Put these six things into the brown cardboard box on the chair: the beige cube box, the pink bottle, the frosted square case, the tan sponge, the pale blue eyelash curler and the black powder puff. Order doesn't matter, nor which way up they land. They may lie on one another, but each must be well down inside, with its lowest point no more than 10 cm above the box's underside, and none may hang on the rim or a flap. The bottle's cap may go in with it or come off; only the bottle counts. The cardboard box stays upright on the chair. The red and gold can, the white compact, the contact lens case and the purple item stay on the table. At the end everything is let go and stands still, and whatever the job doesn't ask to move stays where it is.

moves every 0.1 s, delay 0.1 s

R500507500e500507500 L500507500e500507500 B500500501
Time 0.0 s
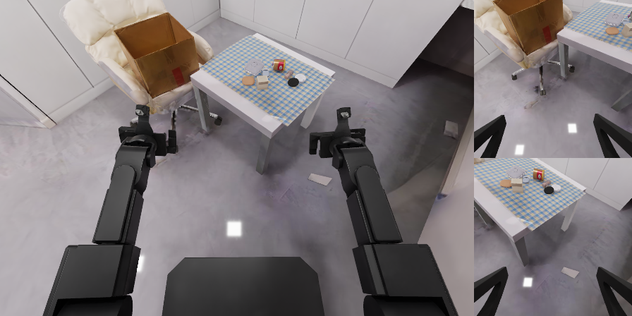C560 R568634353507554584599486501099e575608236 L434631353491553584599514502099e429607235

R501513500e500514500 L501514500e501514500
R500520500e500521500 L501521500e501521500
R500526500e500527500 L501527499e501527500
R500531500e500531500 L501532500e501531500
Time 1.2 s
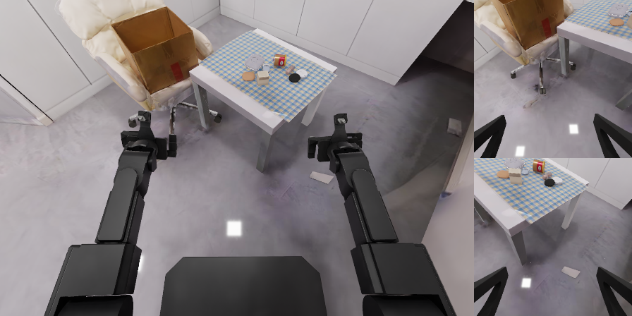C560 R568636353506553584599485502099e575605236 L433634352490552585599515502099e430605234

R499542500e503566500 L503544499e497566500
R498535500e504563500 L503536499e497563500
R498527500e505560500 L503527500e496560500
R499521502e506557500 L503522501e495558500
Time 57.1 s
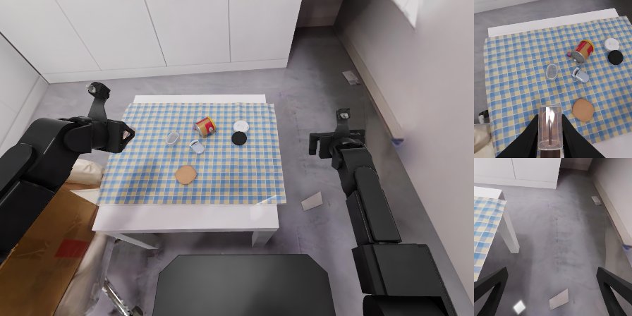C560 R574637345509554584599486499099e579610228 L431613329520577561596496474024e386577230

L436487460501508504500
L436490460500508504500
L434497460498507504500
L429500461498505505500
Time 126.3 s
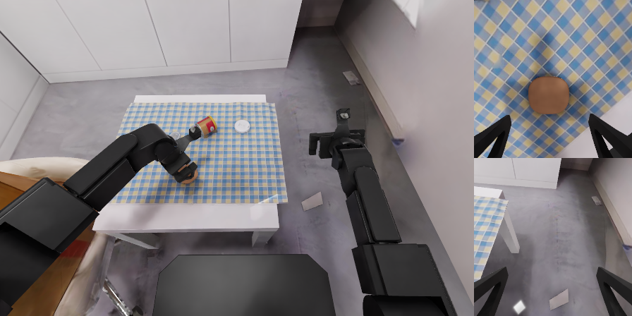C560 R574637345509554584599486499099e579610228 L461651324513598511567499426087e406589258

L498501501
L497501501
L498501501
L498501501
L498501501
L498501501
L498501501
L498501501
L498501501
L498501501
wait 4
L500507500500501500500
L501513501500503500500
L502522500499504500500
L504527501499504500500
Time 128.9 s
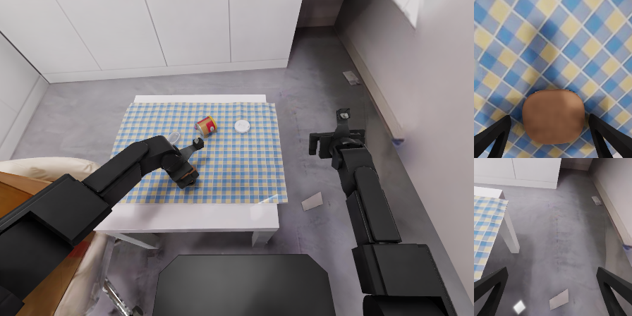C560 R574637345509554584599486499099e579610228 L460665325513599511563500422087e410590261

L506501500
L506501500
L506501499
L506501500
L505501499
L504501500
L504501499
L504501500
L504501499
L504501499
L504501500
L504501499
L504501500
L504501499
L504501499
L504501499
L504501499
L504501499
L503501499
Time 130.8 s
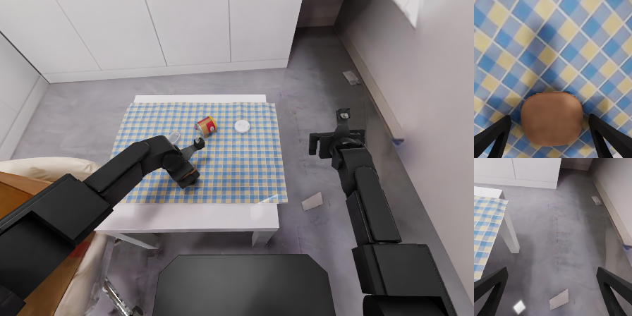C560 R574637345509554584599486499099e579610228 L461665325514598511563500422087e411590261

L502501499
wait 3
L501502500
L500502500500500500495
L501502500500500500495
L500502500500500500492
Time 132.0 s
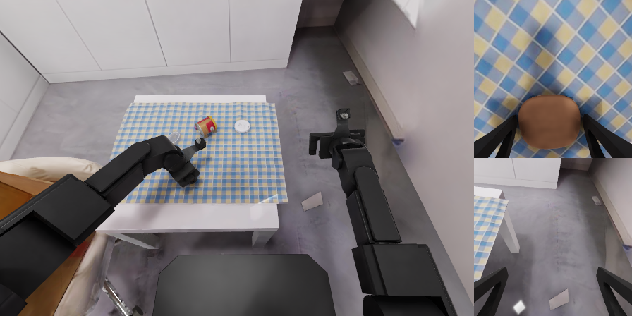C560 R574637345509554584599486499099e579610228 L462665325514598511563500422072e411590261

L499502499500500501492
L498501500500500501492
L500501500500500500492
L499501500500499500492
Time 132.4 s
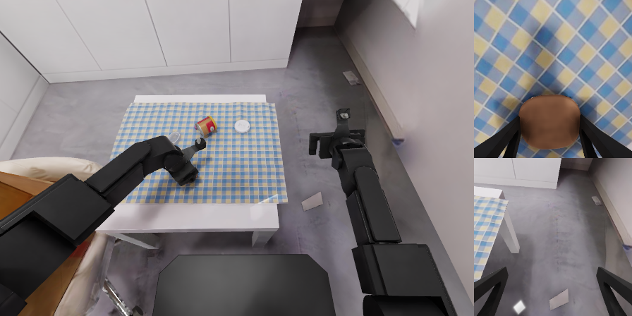C560 R574637345509554584599486499099e579610228 L462665325514598511562500422060e411590261

hold
hold
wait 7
L500493499
L499485499
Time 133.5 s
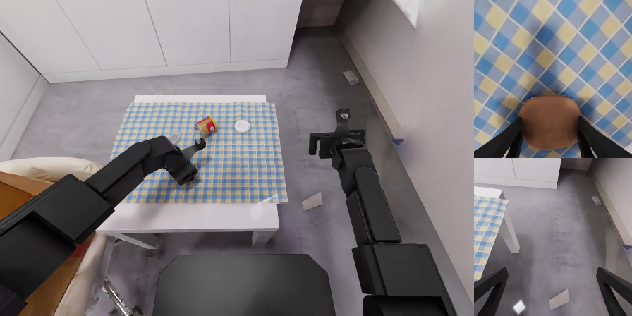C560 R574637345509554584599486499099e579610228 L461665325513599511563500422056e411590261

L499467500505500496500
L495454501509498495500
L478442496513492493500
L472434491517488490500
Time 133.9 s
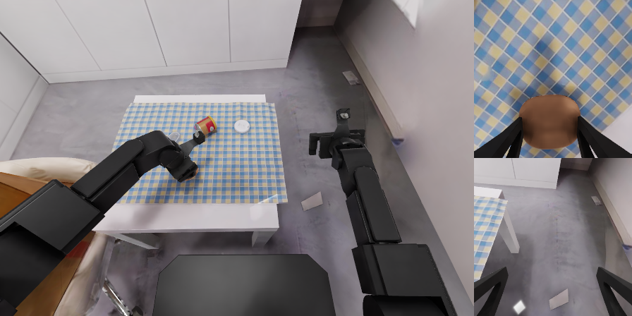C560 R574637345509554584599486499099e579610228 L463653324519597517566500425056e406589255

L464435483518486490500
L462437478517485491500
L456442475515482493500
L454445473513480494500
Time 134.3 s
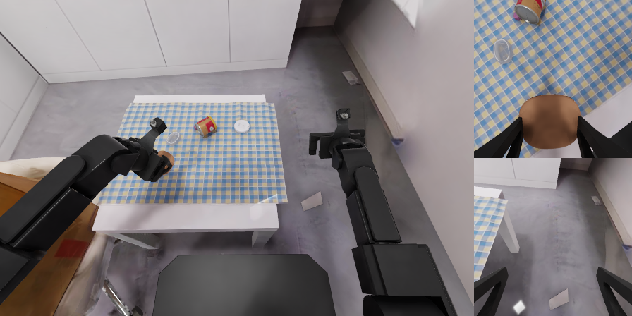C560 R574637345509554584599486499099e579610228 L449631318525587542583503444056e392584234

L449452470509479496500e478477441
L448457469506479497500e483476444
L444466468503477499500
L442472468501476501500
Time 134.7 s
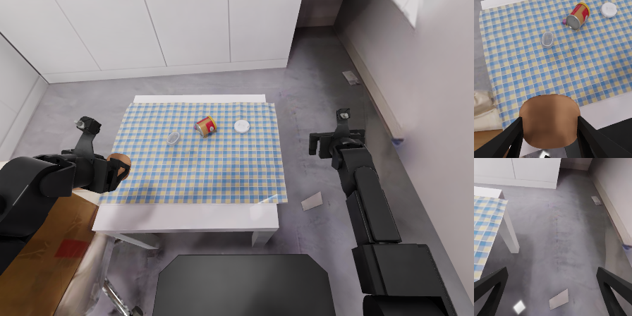C560 R574637345509554584599486499099e579610228 L428615306514582556597500476056e385576211

L441480467500476501500
L441486466499476500500
L440492466498475499500
L440494467499474499500
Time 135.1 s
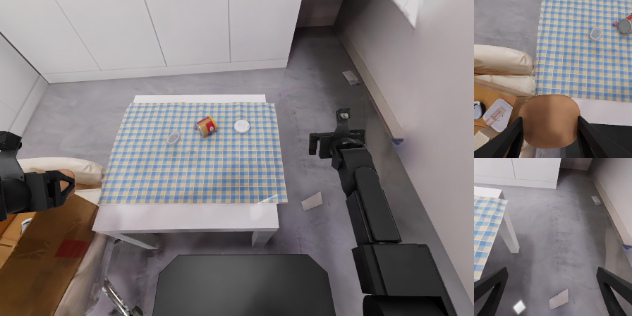C560 R574637345509554584599486499099e579610228 L404609293494583555599499512056e384569193

L441499465499474498500
L439502463498474497500
L435506463498474497500e519506474
L435509464499475498500e519509480
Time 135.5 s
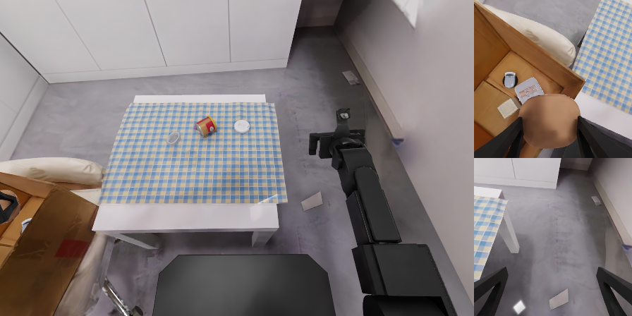C560 R574637345509554584599486499099e579610228 L381608280478584549589497545056e389566180

L443525466498476495500
L450537469495479494500
L463553477490481489500
L473563485487483484500
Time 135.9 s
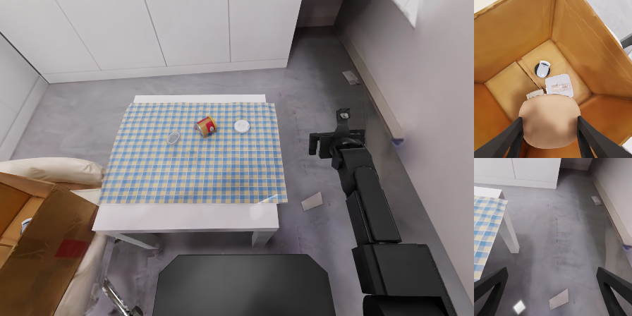C560 R574637345509554584599486499099e579610228 L360617267471588537572495570056e393570176

L486566495484488482500
L489562498481492483500
L490550504484497487500
L489545502487499491500
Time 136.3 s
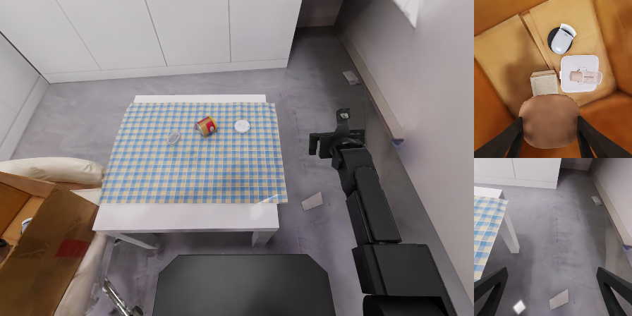C560 R574637345509554584599486499099e579610228 L358642264491599513559495581056e390575188

L492538499491499494500
L492532499493498496500
L492521501497499499500
L494516502
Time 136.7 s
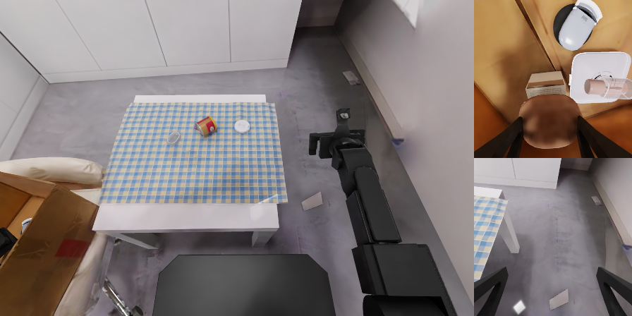C560 R574637345509554584599486499099e579610228 L357657263500600501558499581056e388578199

L496508501499499500522
L497503502499500500522
L498500504500500500514
L497500503
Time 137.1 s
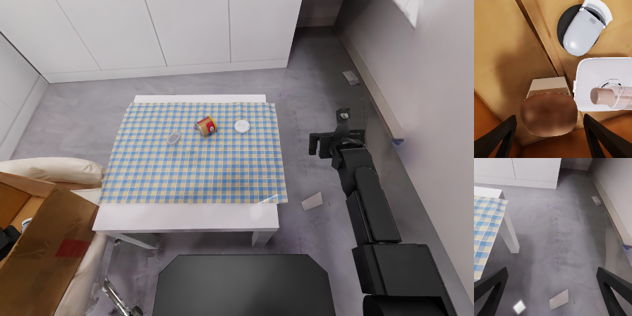C560 R574637345509554584599486499099e579610228 L356659263500600500558500582076e388579201

L497499503
L497499503
L497499504
L497499504
L497499504
L497499504
L497499504
L498499503
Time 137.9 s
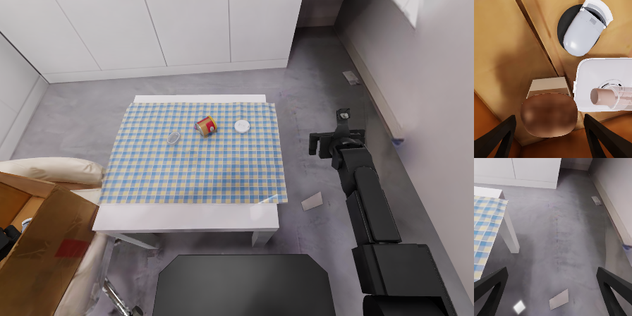C560 R574637345509554584599486499099e579610228 L356660263500600500557500582076e388579201

hold
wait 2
L499493501
L499486501
L498469503
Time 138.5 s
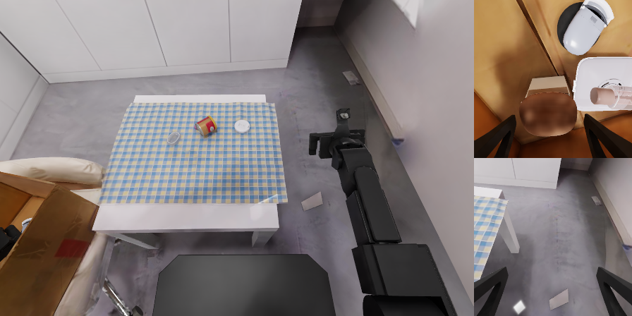C560 R574637345509554584599486499099e579610228 L357659263501600499557500582076e388578201

L496454504
L496439508503503503500
L500432511503503503500
L504433513509503512524e485465479
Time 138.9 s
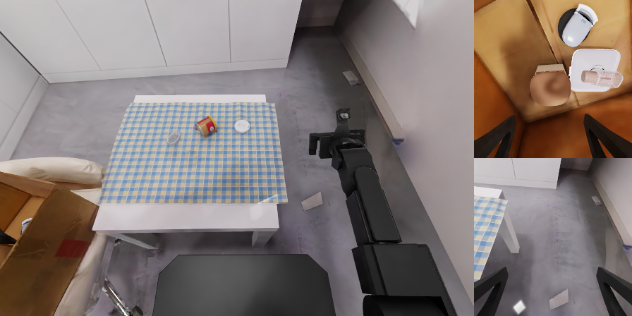C560 R574637345509554584599486499099e579610228 L357643262502600498555501583076e385572196

L505436515515504520524e494473473
L512444510515506523514
L513451513518504523500
L519465508514503515500
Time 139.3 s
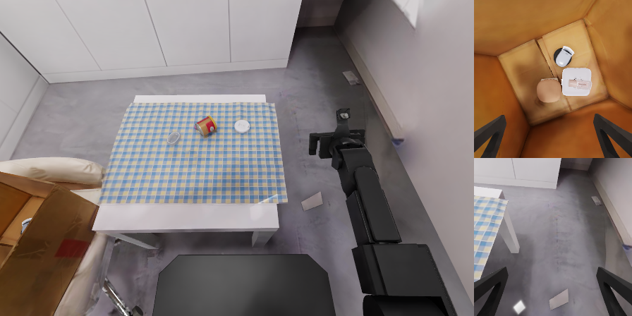C560 R574637345509554584599486499099e579610228 L355620267473595516556502583098e383563188

L518474502510502511500
L510477504507502508500
L510483502505502504500
L505492499502501502500
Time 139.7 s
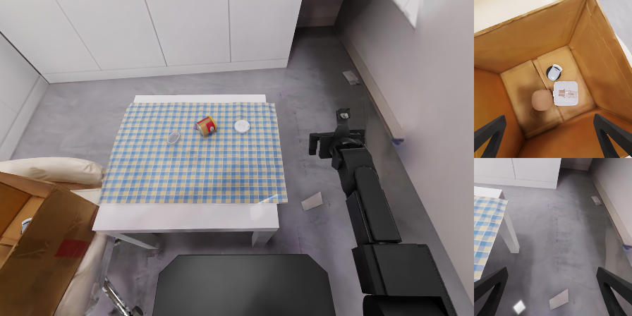C560 R574637345509554584599486499099e579610228 L359610269460587528558500582098e386565183

L504497498
L503500498
L503500498
L503500498
L503500498
L503500498
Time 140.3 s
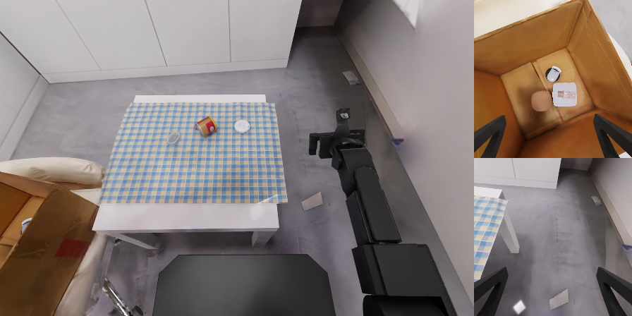C560 R574637345509554584599486499099e579610228 L360608269459587529558500581098e386565182

L502501498
L501501498
hold
hold
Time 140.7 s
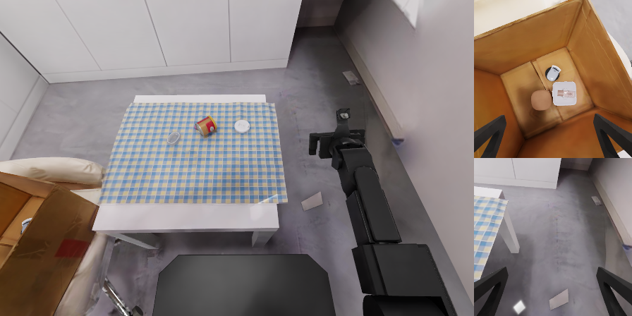C560 R574637345509554584599486499099e579610228 L360608269459587529558500581098e386565182

hold
hold
hold
hold
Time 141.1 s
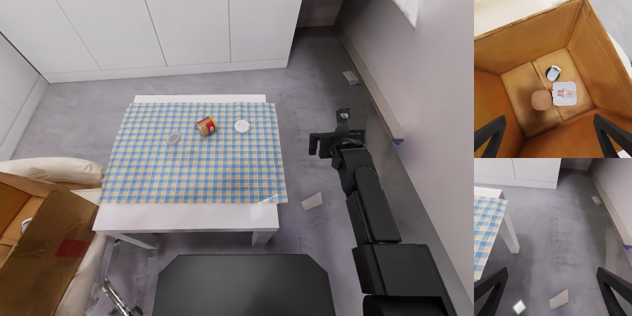C560 R574637345509554584599486499099e579610228 L360608269459586529558500581098e386565182

hold
hold
hold
hold
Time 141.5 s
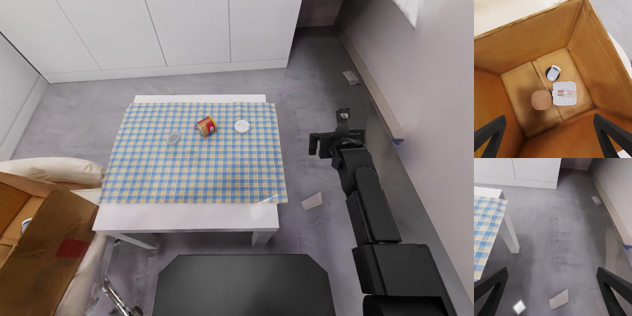C560 R574637345509554584599486499099e579610228 L360608269459586529558500581098e386565182

hold
hold
hold
hold
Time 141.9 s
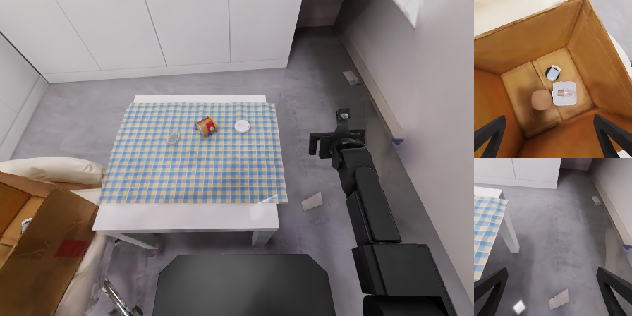C560 R574637345509554584599486499099e579610228 L360608269459587529558500581098e386565182

done
